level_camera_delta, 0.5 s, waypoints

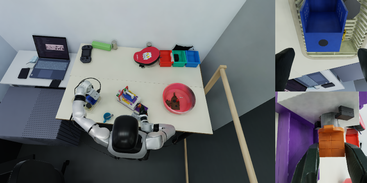R 48 1037 413, -13 28 95, 24 -92 31, 29. L -345 946 476, -22 97 13, -49 1 -87, 73. Camera 1083, 2 88 47, 100 -2 0

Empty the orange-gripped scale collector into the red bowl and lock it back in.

R487500509499500500487 L499500500499500500501
